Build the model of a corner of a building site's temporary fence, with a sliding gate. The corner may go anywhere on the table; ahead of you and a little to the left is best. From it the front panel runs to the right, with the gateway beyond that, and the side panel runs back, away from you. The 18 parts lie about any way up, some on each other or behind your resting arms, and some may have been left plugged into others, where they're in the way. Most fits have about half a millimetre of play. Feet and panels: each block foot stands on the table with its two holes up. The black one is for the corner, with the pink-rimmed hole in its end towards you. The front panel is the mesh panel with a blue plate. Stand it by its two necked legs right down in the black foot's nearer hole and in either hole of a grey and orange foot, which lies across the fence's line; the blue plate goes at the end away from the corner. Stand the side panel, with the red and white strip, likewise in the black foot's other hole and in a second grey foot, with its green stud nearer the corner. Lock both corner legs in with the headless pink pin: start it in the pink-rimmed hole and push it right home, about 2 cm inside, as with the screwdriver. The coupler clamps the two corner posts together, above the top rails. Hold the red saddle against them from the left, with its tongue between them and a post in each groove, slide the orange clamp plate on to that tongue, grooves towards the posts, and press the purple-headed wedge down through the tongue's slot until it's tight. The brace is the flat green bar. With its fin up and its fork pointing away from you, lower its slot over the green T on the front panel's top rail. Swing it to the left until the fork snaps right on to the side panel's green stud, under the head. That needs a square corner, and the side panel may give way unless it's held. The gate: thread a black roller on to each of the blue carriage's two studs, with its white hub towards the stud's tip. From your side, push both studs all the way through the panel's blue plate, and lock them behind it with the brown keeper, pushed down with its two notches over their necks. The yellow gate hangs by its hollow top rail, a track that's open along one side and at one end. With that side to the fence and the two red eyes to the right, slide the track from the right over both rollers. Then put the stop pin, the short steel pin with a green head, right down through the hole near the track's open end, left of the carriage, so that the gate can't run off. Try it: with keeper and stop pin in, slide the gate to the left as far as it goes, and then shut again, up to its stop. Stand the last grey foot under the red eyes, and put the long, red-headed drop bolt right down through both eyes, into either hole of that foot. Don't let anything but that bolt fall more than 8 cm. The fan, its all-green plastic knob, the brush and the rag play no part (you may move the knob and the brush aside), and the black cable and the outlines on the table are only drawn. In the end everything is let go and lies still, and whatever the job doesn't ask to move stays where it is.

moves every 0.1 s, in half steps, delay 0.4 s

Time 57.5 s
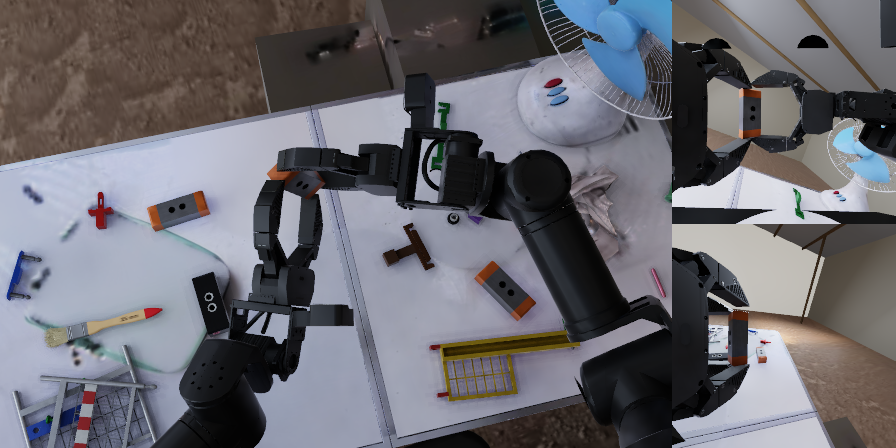C570 R477731355409539517542589517108e582708280 L483731354509478597543589516096e427713225

R519496499
R516498500
R515498500
R515498500
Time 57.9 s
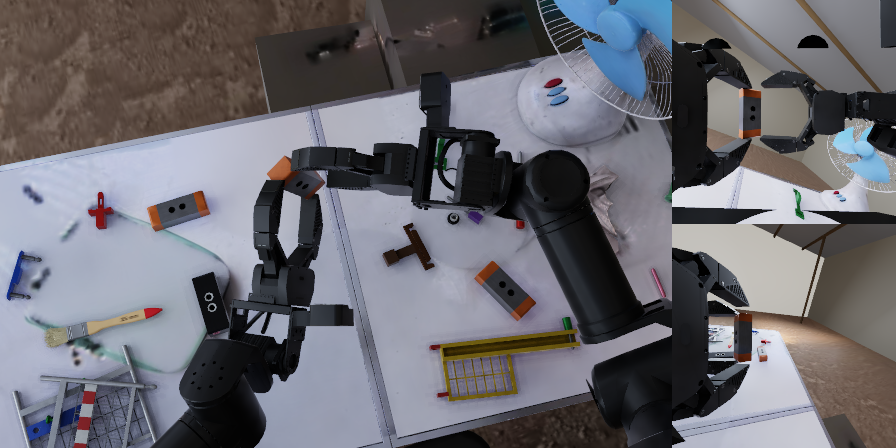C570 R481729355410539517542589517108e585708279 L483731354509478597543589516096e427713225

R513498499
R515500500
R511500499
R506502500
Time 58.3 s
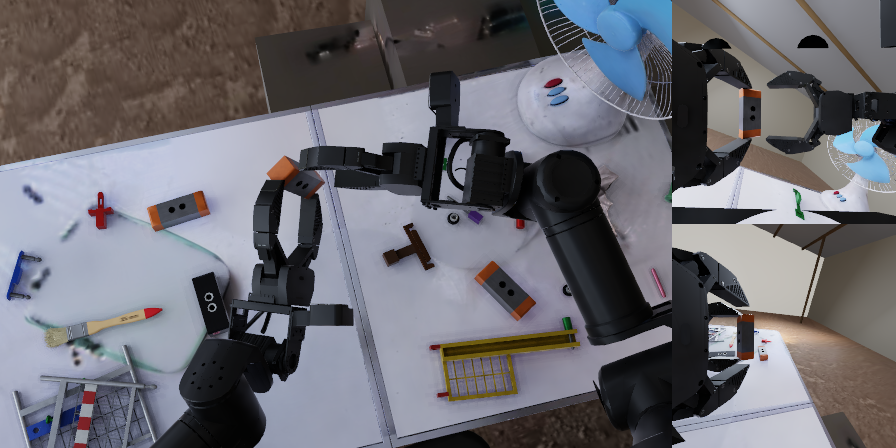C570 R484728354410539517542589517108e587708278 L482730354509478597543589516096e427713225

R504502501
R504502501
R504502501
R504502501
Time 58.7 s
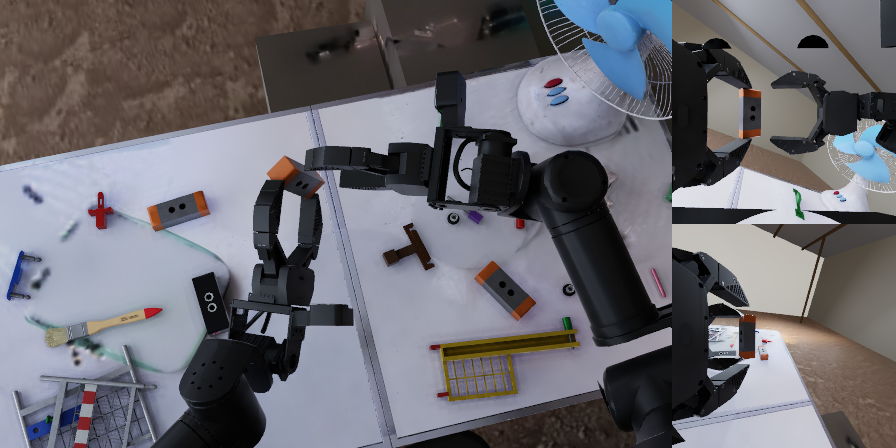C570 R486728354410539517542589517108e588708278 L482730354509478597543589516096e427713225

R504502501
R504502501
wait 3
R524504481508498492500 L503516495488506497490
R545506462519496484500 L506532487475512493490
R540508467516498488500 L504522486479508494490
R541508463514498487500 L505512489485506496490
R549508457519496484500 L509520488481508495490
